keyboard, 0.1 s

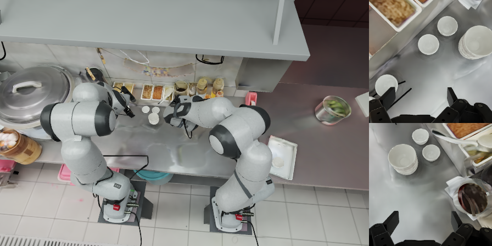R -42 1119 628, -35 90 24, 55 -1 83, 88. L -342 1128 681, 22 96 18, 64 0 -77, 88. Camera 1221, 1 88 47, 100 -2 0

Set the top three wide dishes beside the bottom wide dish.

R> d14 s2 x1 L> d14 s3
